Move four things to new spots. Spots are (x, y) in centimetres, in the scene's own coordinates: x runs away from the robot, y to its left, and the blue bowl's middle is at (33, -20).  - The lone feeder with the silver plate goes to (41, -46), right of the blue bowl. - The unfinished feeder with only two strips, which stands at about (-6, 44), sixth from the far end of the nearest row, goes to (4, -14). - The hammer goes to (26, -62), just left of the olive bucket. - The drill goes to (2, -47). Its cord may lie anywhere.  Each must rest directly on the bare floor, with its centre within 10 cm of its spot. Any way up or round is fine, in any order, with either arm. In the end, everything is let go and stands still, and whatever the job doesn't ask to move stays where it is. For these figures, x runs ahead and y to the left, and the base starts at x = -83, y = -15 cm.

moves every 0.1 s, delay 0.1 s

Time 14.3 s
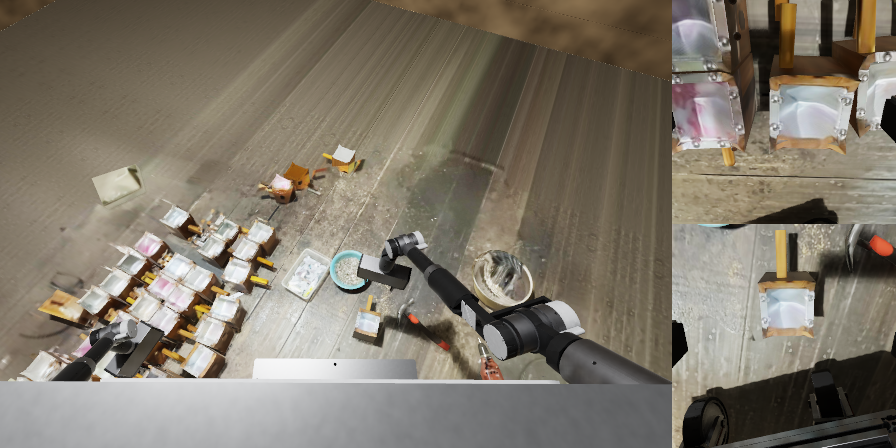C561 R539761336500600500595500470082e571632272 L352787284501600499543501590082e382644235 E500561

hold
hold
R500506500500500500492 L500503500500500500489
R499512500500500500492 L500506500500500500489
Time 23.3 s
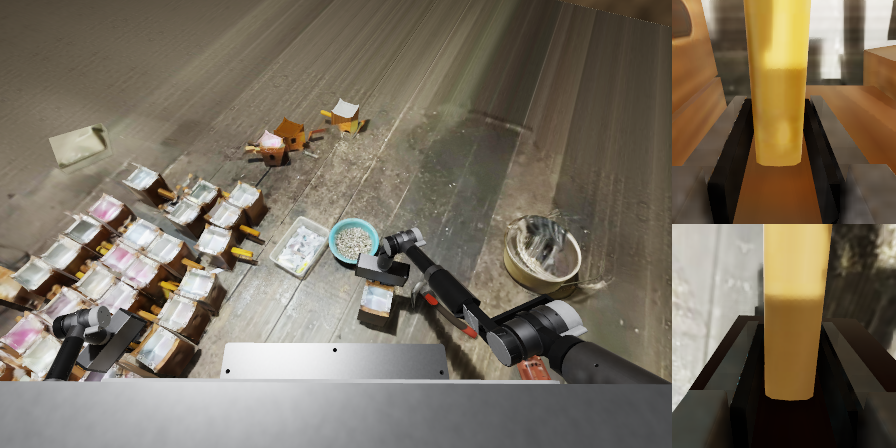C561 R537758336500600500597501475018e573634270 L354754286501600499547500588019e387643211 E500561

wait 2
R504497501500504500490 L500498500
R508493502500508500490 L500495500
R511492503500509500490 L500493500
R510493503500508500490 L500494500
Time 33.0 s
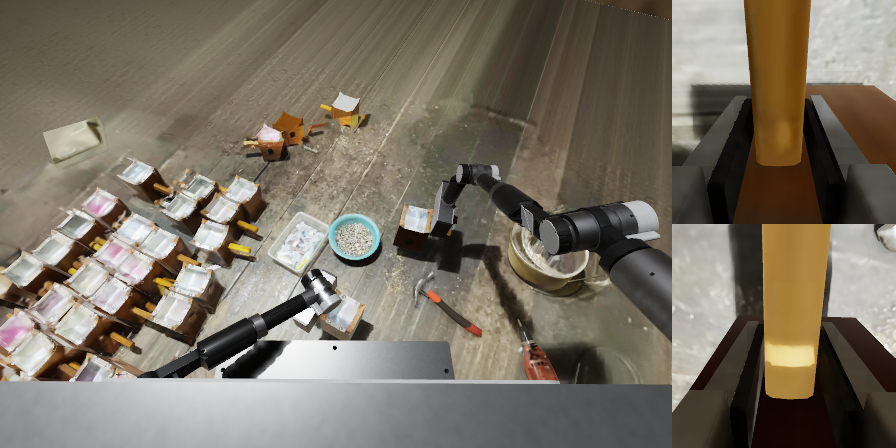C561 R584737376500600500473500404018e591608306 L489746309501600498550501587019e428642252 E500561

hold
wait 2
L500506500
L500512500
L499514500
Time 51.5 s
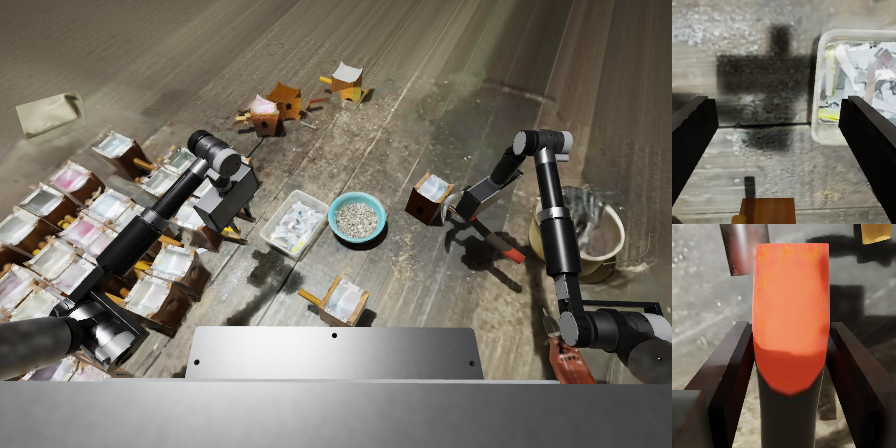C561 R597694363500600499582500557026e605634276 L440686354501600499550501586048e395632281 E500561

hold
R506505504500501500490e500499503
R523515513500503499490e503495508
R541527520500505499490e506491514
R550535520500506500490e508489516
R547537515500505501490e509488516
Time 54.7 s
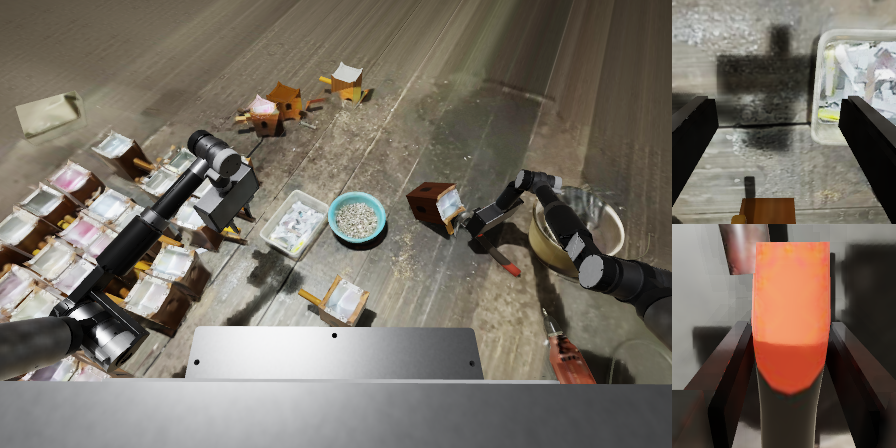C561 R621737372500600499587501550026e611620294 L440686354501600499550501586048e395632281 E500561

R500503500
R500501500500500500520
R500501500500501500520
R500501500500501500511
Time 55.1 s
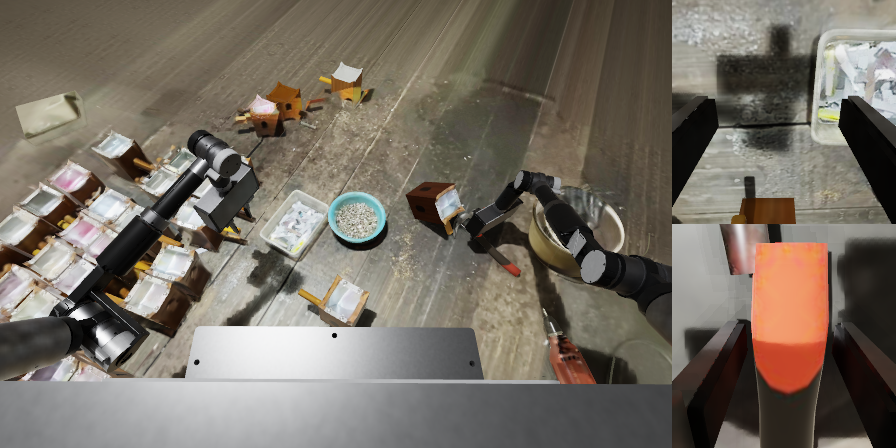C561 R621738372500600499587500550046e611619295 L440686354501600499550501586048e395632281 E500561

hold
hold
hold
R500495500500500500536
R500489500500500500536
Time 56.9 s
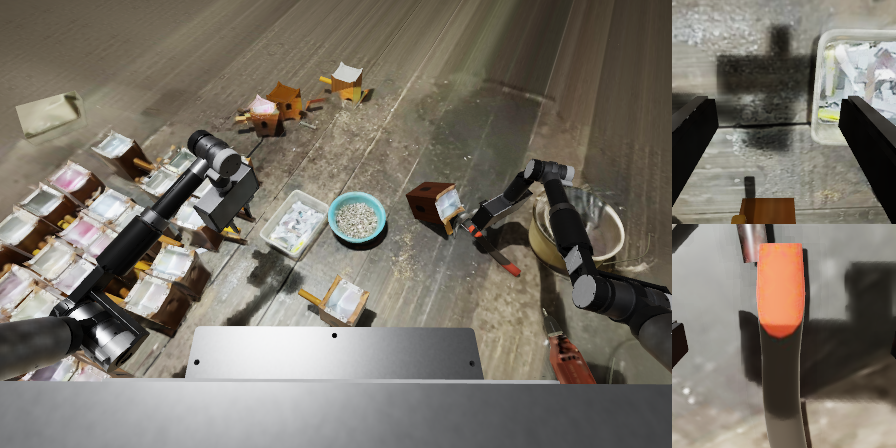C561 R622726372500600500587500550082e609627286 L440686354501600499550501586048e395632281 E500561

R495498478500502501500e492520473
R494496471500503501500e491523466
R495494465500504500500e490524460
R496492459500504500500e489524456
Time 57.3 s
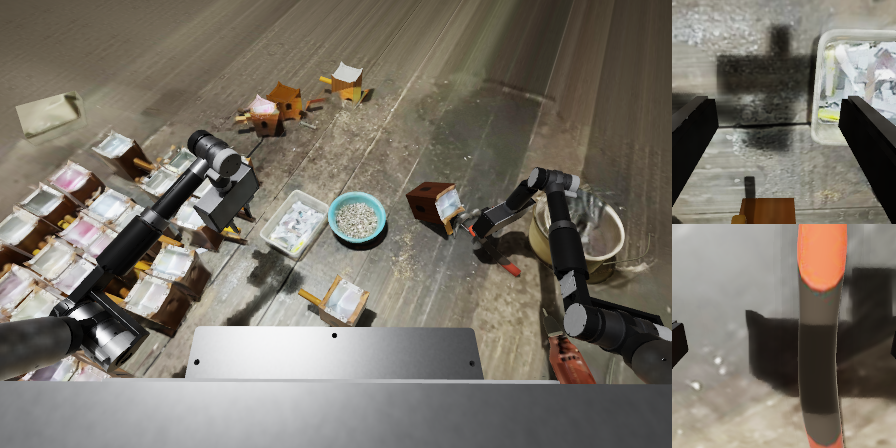C561 R620724363500600500589500546082e606634275 L440686354501600499550501586048e395632281 E500561

R497489456500504500500e488522454
R498487455500504500500e489518455
R499487456500504500500e490515458
R501488461500504499500e492511464
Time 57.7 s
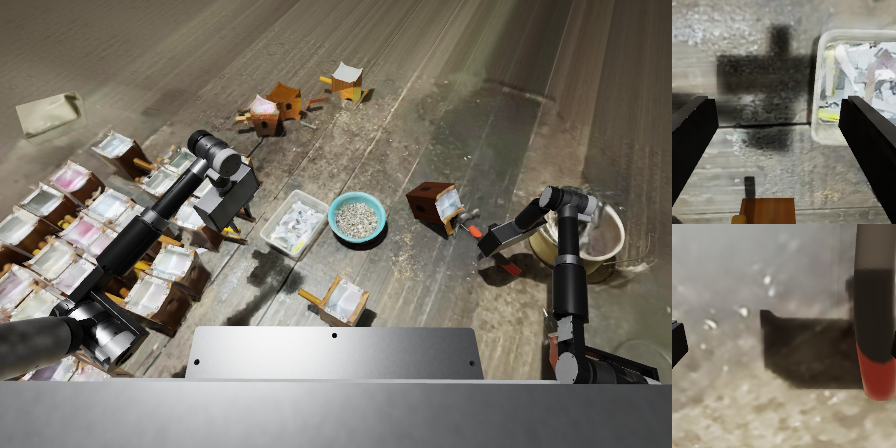C561 R619718345500600500591500541082e601642257 L440686354501600499550501586048e395632281 E500561

R501490470500503499500e494507473
R500494482e496504484
R500498493e498502494
hold
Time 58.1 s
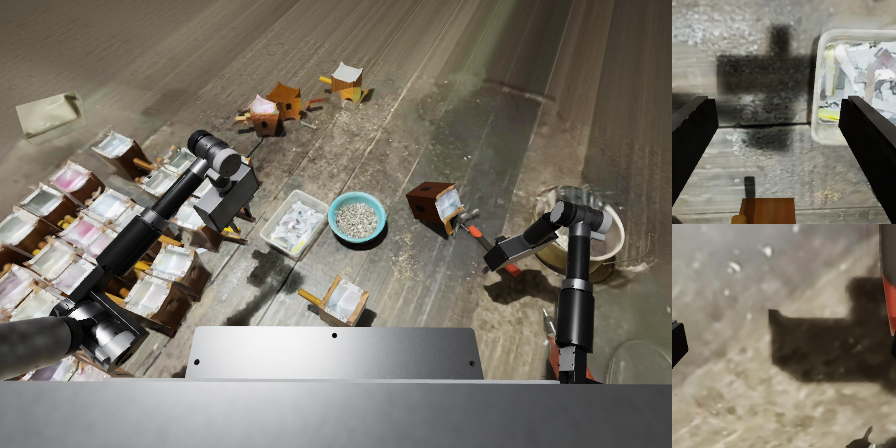C561 R619714335500600500592500538082e599645247 L440686354501600499550501586048e395632281 E500561

hold
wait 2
R503503491500502501500e499502494
R512508468500505504500e498504475
R527513439499509506500e497506453
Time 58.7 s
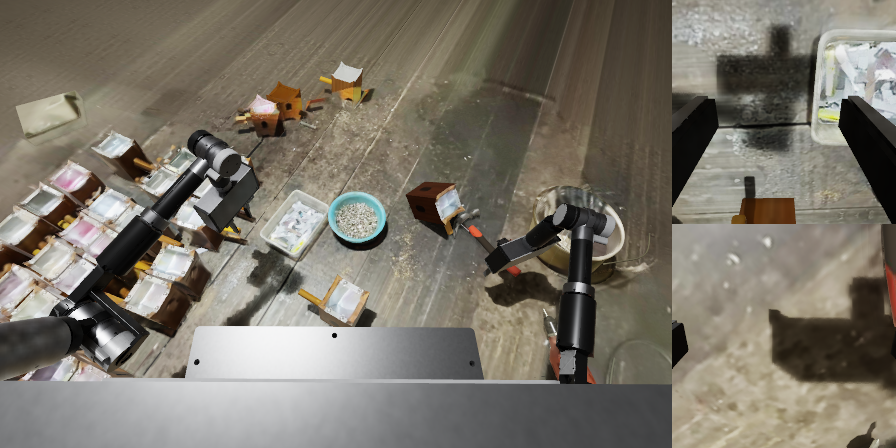C561 R620715331499600501593501536082e599645242 L440686354501600499550501586048e395632281 E500561

R544513411499513506500e497504434
R558507392500515503500e496499422
R567498382499515498500e496493420
R566488385498513495500e497488427
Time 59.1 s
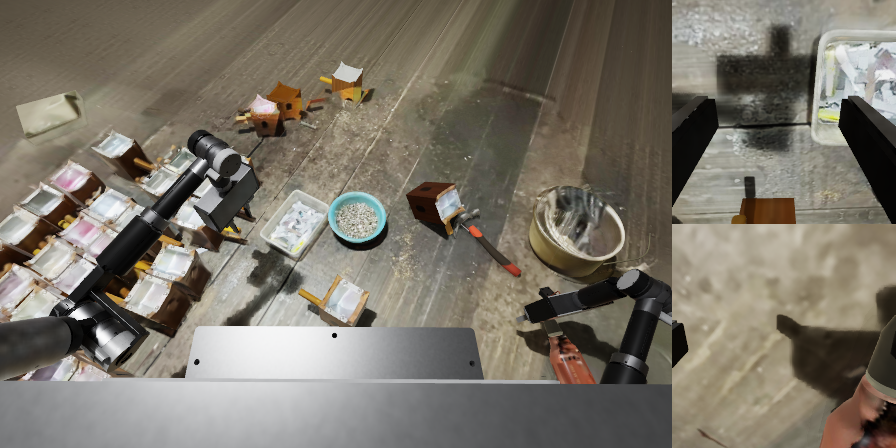C561 R643717288494600502598506516082e597645214 L440686354501600499550501586048e395632281 E500561

R556482404497510494500e499486442
R535486439498505495500e500490464
R514494475499502498500e499496485
R502500495
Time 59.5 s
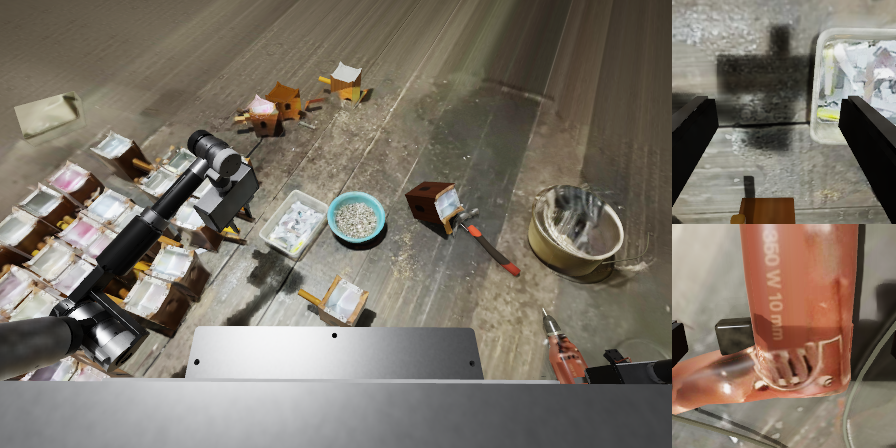C561 R659712260500600499600500507082e597641196 L440686354501600499550501586048e395632281 E500561

hold
hold
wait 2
R501505503500498500500
R503511505500496500500
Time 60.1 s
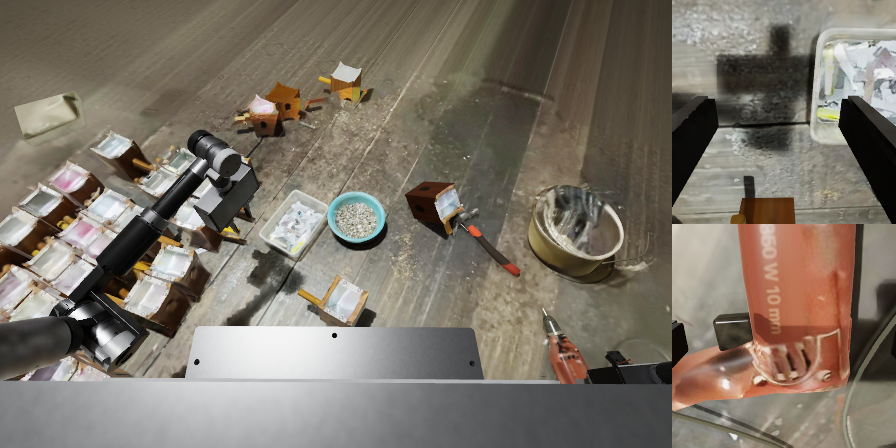C561 R659712260499600499600501507082e597641196 L440686354501600499550501586048e395632281 E500561

R503513506500495500500
R503512506500495500500
R503511506500495500500
R502513504
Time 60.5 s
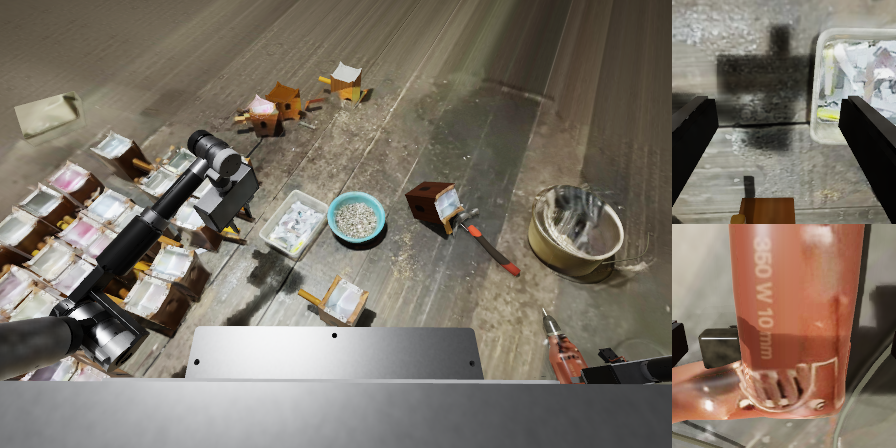C561 R660717263499600499599501514082e598641197 L440686354501600499550501586048e395632281 E500561

R501514501
R500515500
R500515500
R499515500
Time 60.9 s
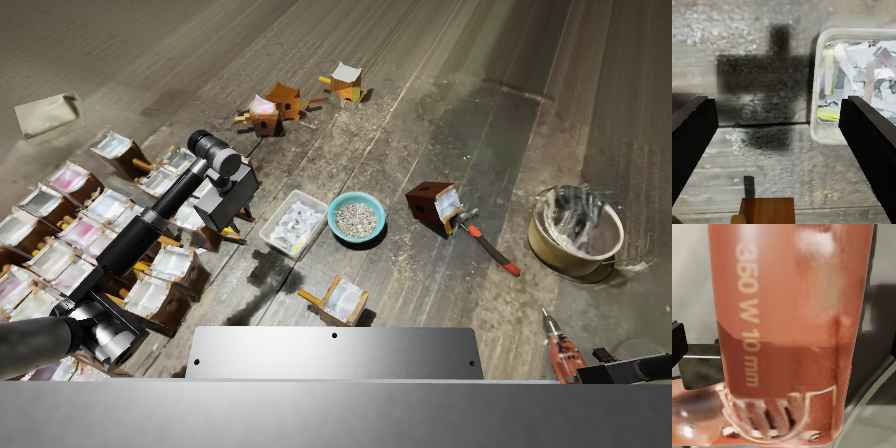C561 R661723264500600499599500516082e599641199 L440686354501600499550501586048e395632281 E500561

R500514500
R500514500
R499515500
R499510500
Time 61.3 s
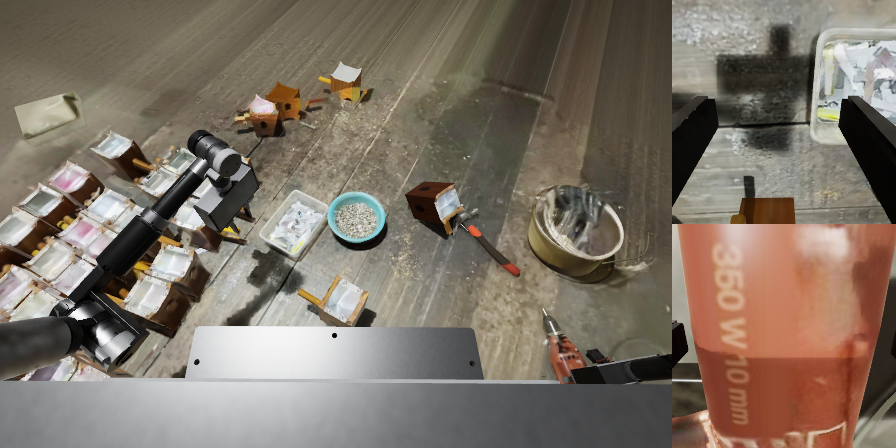C561 R661728264500600499599500516082e599642199 L440686354501600499550501586048e395632281 E500561

R499509500
R500512500
R500508500
R500504500
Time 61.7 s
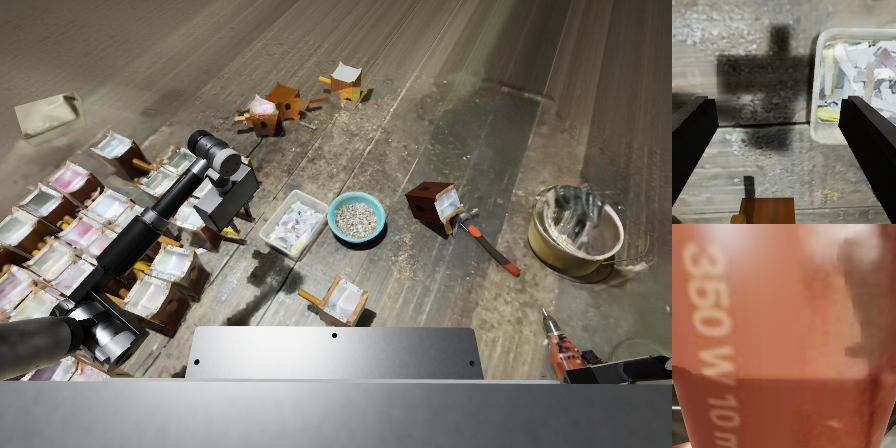C561 R661733263500600499599501516082e599642200 L440686354501600499550501586048e395632281 E500561

R500504500
R500503500500500500460
R500501500500500500460
R500500500500500500460
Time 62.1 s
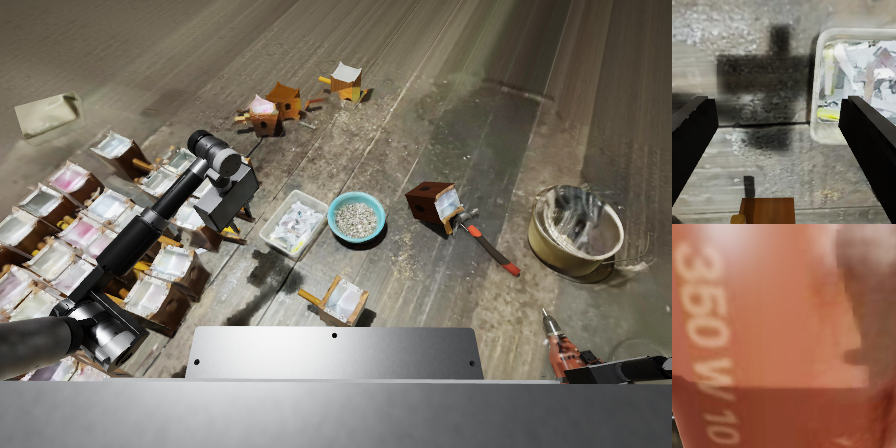C561 R661734263499600499599501516074e599642201 L440686354501600499550501586048e395632281 E500561

R500500500500500500460
R500500500500500500460
R500495500
R500489500
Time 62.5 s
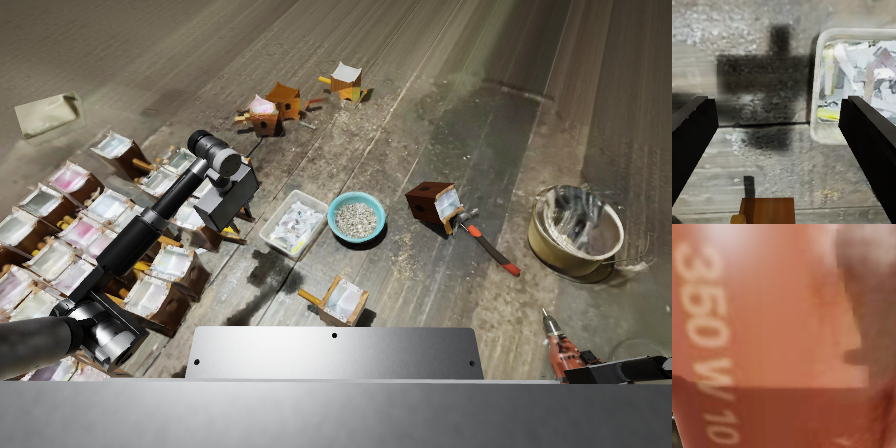C561 R660733263499600499599501516074e599642200 L440686354501600499550501586048e395632281 E500561

R499486500
R501485501
R501486500
R501486500
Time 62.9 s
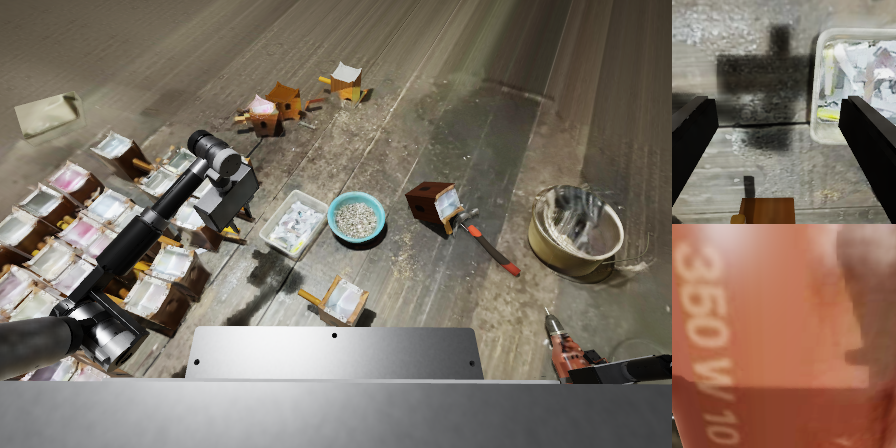C561 R660727263499600499599501516074e598642199 L440686354501600499550501586048e395632281 E500561

R501486500
R501490500
R501496500
hold
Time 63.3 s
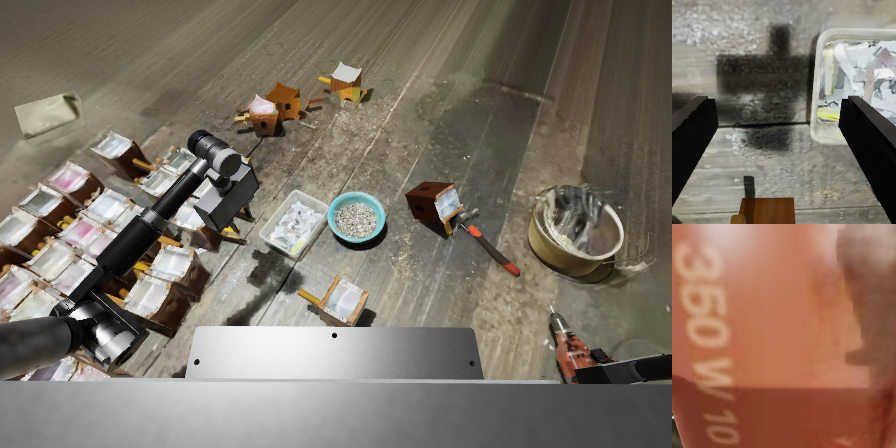C561 R660723263499600499599501516074e599641199 L440686354501600499550501586048e395632281 E500561

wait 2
R499500503e500500500
R494501509501501500490e500501501
R488501519502502501490e501502503
R481501527502503501490e504503507
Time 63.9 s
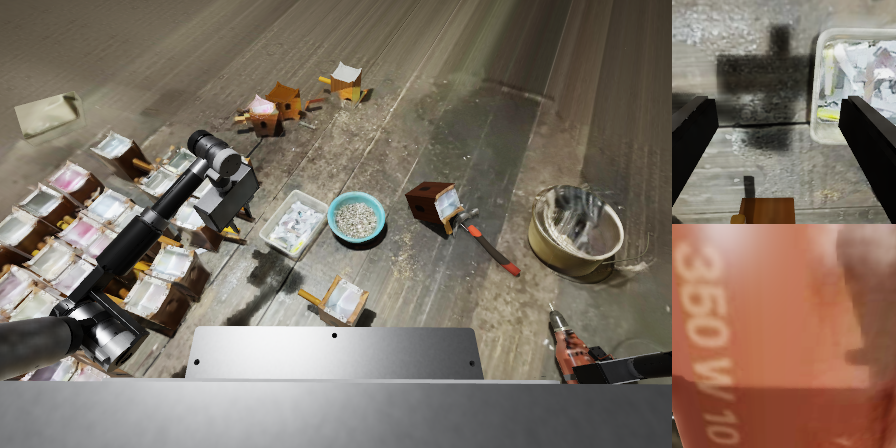C561 R658724267499600500599501514074e599642200 L440686354501600499550501586048e395632281 E500561

R476501534502504502490e505503509
R470501538502504502490e507504511
R466500542502505502490e508504513
R462499543502505503490e509504514
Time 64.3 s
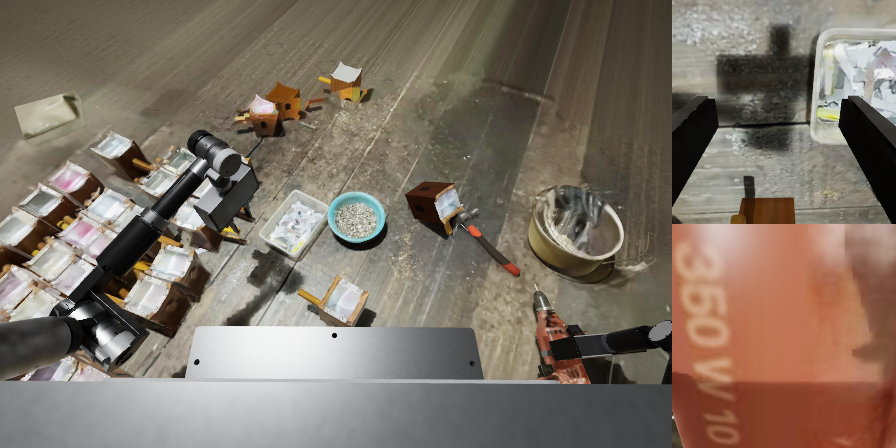C561 R645724282496600503600504506074e602643203 L440686354501600499550501586048e395632281 E500561

R459499542501505503490e510504515
R457499539501506502490e510504516
R455499537501507501490e510504515
R455499532500507501490e512503516
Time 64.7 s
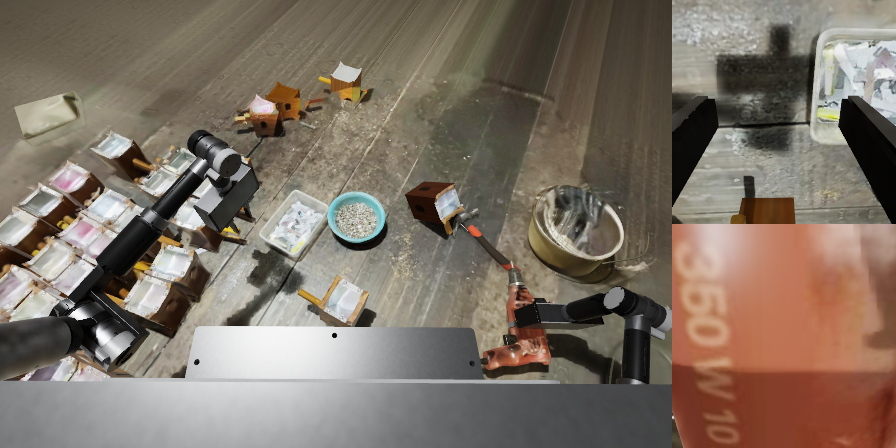C561 R630724297493600504600507497074e605644209 L440686354501600499550501586048e395632281 E500561

R456500527499507501490e513503517
R458501521498507500490e513502517
R461502517498507500490e513502516
R465503513499507499490e512501515
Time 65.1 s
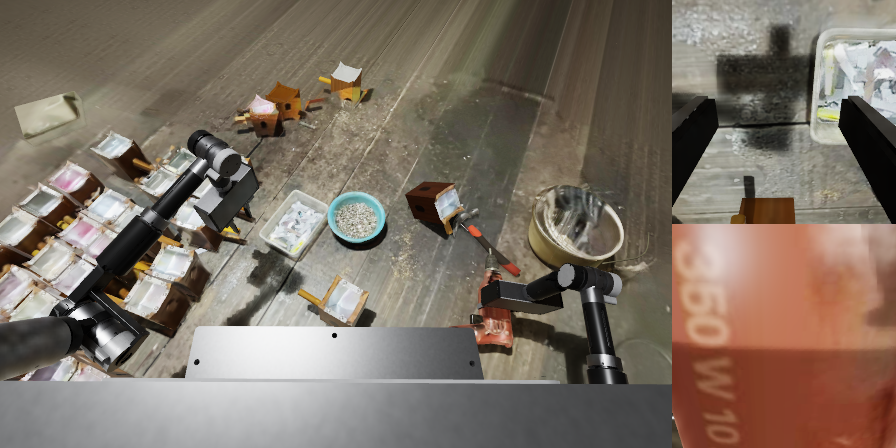C561 R609724308493600503598507483074e611645216 L440686354501600499550501586048e395632281 E500561

R470504508498507498490e512501514
R474505504498506498490e512500513
R479505502498506497490e511500512
R483506499498506497490e510500510
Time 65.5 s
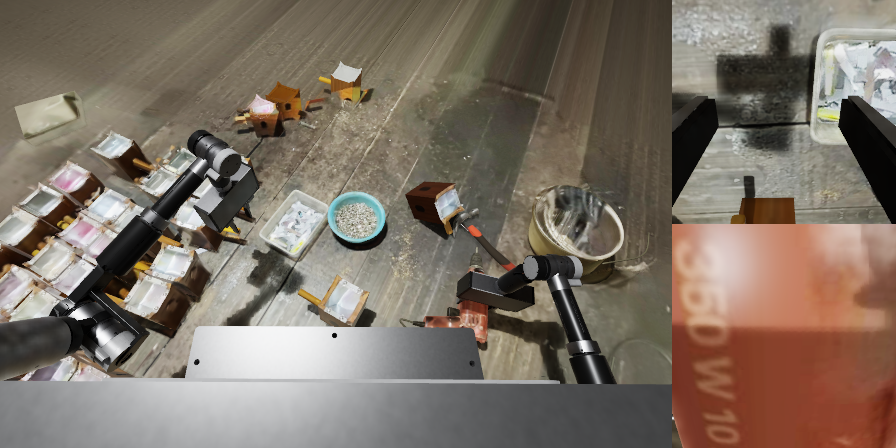C561 R598726309497600501596503472074e616645221 L440686354501600499550501586048e395632281 E500561

R487505499499505498490e509500509
R491505498499504498490e507500506
R493504499499502498490e505500505
R496502500e503500503
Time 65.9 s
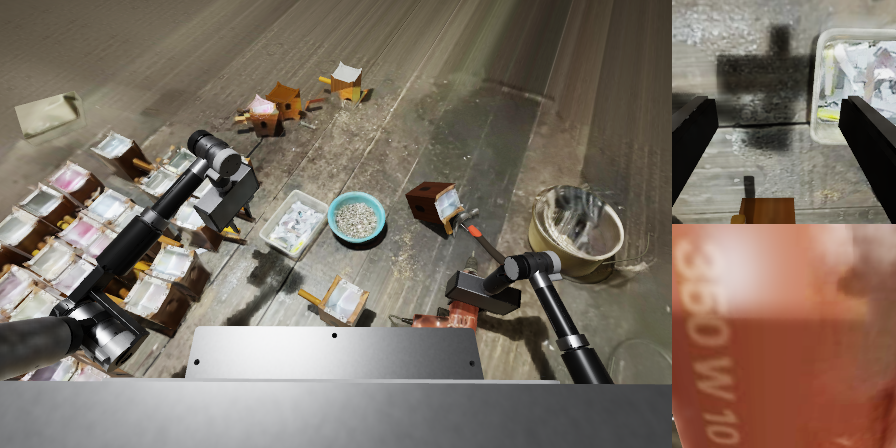C561 R593728308500600499594500466074e619645224 L440686354501600499550501586048e395632281 E500561

Re502500501
hold
hold
hold
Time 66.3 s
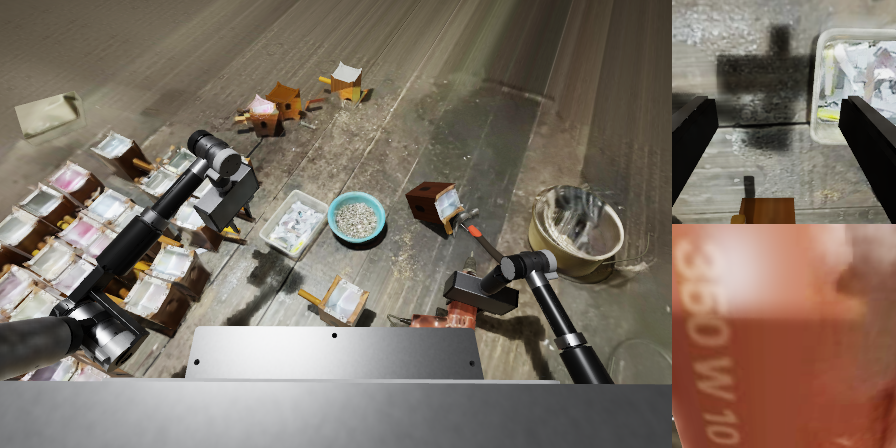C561 R593728308500600499594500466074e619645225 L440686354501600499550501586048e395632281 E500561

hold
R500507500
R500513500
R500512499
R500508499
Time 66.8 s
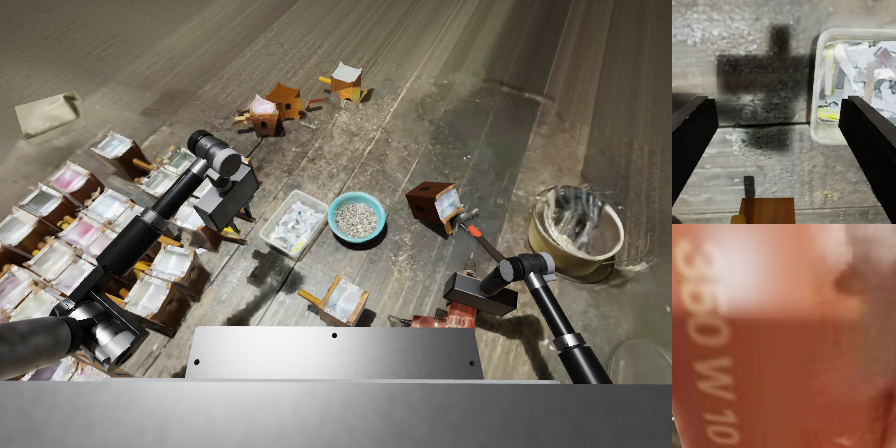C561 R594731308500600499594499466074e619645225 L440686354501600499550501586048e395632281 E500561

R499507500
R500505500
R500503500
R500502500500501500514
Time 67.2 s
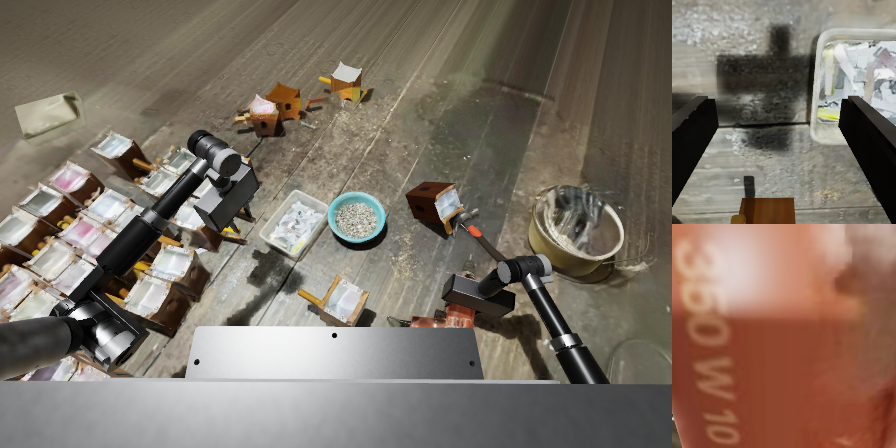C561 R594733308500600499594499466074e619645225 L440686354501600499550501586048e395632281 E500561

R500501500500501500510
R499500501500500500506
hold
hold
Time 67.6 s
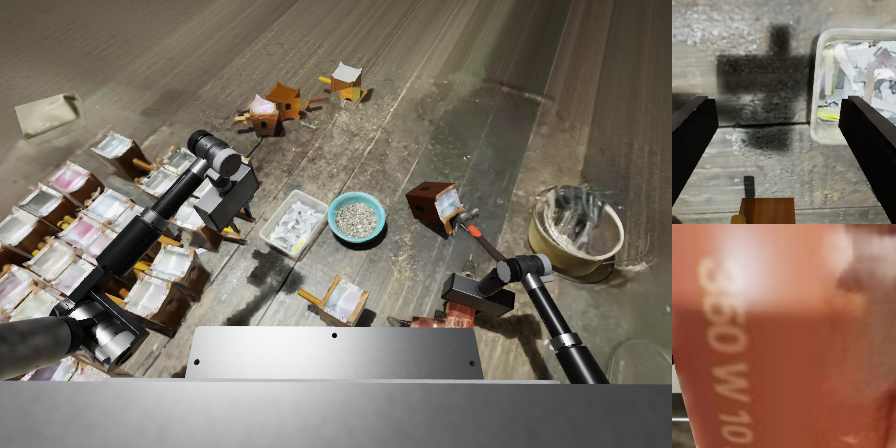C561 R594733309500600500594500465084e619645225 L440686354501600499550501586048e395632281 E500561

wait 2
R500495500
R500488500
R501486500
R500486501
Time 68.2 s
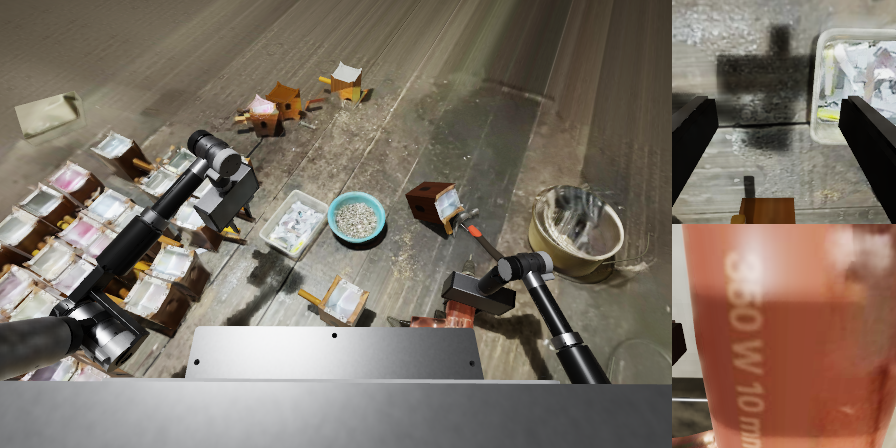C561 R593729309500600500594500466083e619645225 L440686354501600499550501586048e395632281 E500561

R500487501
R500487500
R501492500
R500492501
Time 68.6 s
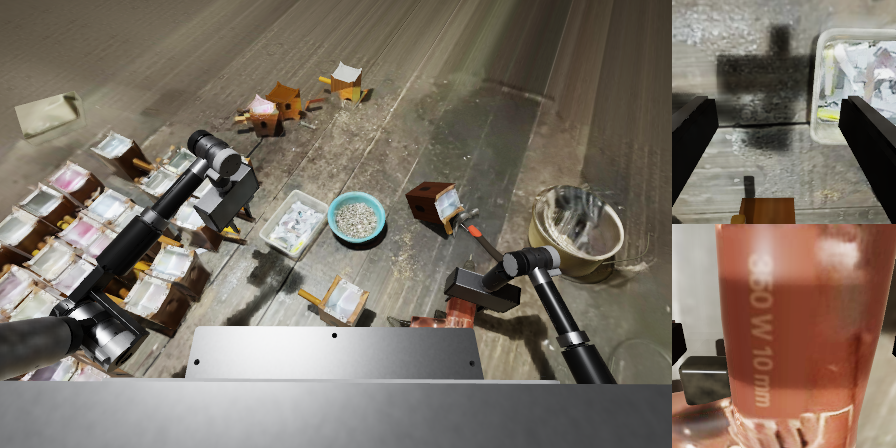C561 R593724309500600500594500466083e620645225 L440686354501600499550501586048e395632281 E500561

R500489500
R500487500
R500486500
R501486501
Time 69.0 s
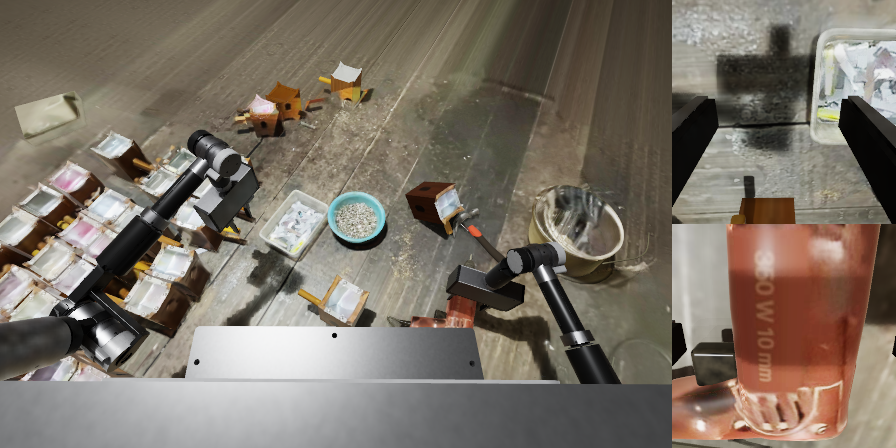C561 R593719309500600499594500466083e620645225 L440686354501600499550501586048e395632281 E500561

R501487501
R500492501
hold
hold
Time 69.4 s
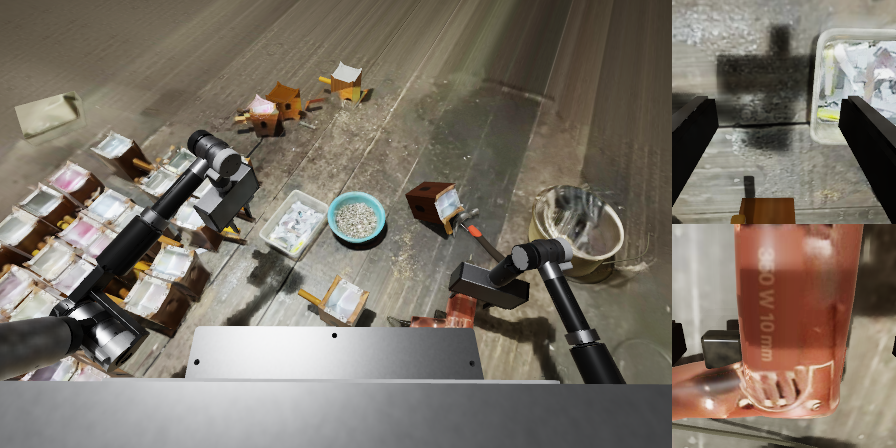C561 R593715309500600499594500466083e620645227 L440686354501600499550501586048e395632281 E500561

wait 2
R502497523504500501500e495502510
R506485578512501504500e483502539
R508466633519502507500e469499571
R506450653523501508500e462491587
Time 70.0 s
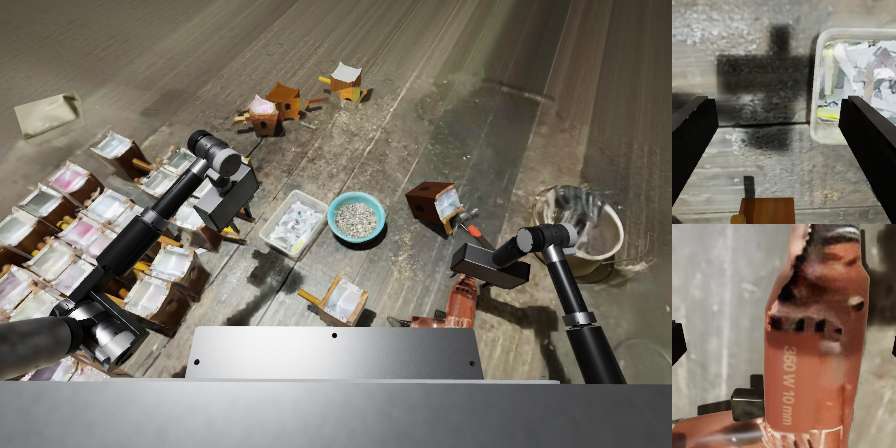C561 R596709339495599515593510466083e615644240 L440686354501600499550501586048e395632281 E500561

R499445634521500508500e464484579
R497460585513500506500e476485553
R497483534505500503500e490493522
R498497507
